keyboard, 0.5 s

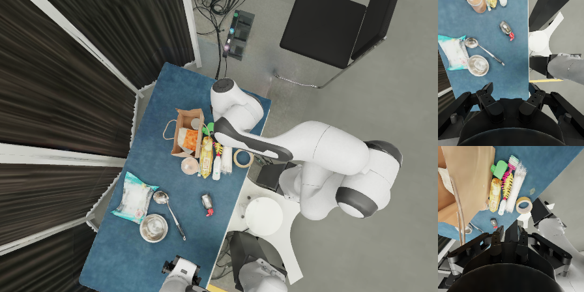R 36 1134 110, 7 89 -44, 97 3 23, 36. L -136 1113 -383, 1 100 -1, 90 -1 -43, 85. Camera 1422, 0 100 8, 100 0 0

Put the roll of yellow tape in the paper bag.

R> d38 f110 s11 k14 e27 j1 x1
